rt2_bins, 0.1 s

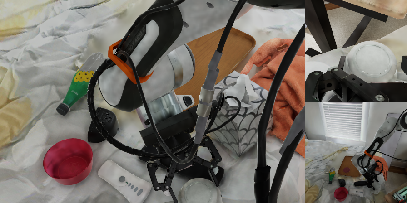R 222 308 62, -66 -39 -64, -49 87 -1, 88. Camera -122 205 862, 57 23 -79, 13 -97 -18

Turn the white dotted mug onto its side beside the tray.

0 128 128 128 128 128 128 0
